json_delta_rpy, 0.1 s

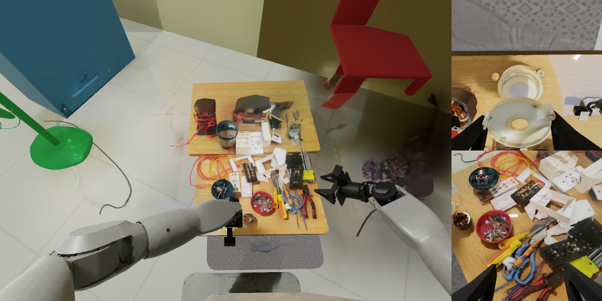R 470 -301 255, 44 63 -64, 82 -57 0, 61. L 372 47 75, -1 0 -100, 1 100 0, 56. Base. Camera 158 59 1059, 50 0 -86, -1 -100 -1

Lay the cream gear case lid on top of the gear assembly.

{"right": {"grip": 0.69}, "left": {"position": {"x": -1.0, "y": -1.7, "z": -0.3}, "grip": 0.58}}
